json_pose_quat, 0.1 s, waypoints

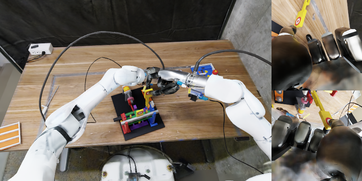R 405 -51 307, -15 72 -68, -98 -17 5, 6, tips -13 -157 234, -14 -170 235, 3 -143 142, 23 -147 143, 40 -148 124. L 642 -97 56, 59 21 -78, 34 -94 0, 30, tips -44 147 232, -44 186 232, -19 151 138, 1 153 133, 18 163 120. Camera 34 36 875, 55 -5 -83, -10 -100 0
{"right": {"position": [0.405, -0.051, 0.307], "rotation": [0.241, -0.694, 0.599, 0.319], "gripper": 0.006, "thumb": [-0.013, -0.157, 0.234], "index": [-0.014, -0.170, 0.235], "middle": [0.003, -0.143, 0.142], "ring": [0.023, -0.147, 0.143], "little": [0.040, -0.148, 0.124]}, "left": {"position": [0.642, -0.097, 0.056], "rotation": [0.055, -0.929, -0.164, -0.326], "gripper": 0.030, "thumb": [-0.044, 0.147, 0.232], "index": [-0.044, 0.186, 0.232], "middle": [-0.019, 0.151, 0.138], "ring": [0.001, 0.153, 0.133], "little": [0.018, 0.163, 0.120]}}

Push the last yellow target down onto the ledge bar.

{"right": {"position": [0.395, -0.052, 0.295], "rotation": [0.239, -0.690, 0.603, 0.320], "gripper": 0.000}, "left": {"position": [0.642, -0.097, 0.057], "rotation": [0.055, -0.930, -0.164, -0.326]}}
